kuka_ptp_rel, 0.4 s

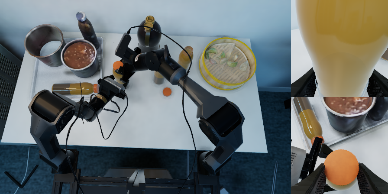R joints 38 107 -89 28 42 -46, 347 71 203, 25 62 -75, 93 -37 1, 40. L joints -30 112 -25 3 -65 -4, 348 82 81, 81 -50 -31, -52 -85 2, 58. Camera -8 -26 895, 32 -1 -95, 1 -100 1

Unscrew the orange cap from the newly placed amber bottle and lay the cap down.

R: PTP_REL {A1 -4.53, A2 7.23, A3 -11.18, A4 7.15, A5 15.90, A6 -17.50}
R: GRIP(10.3)
L: GRIP(20.3)
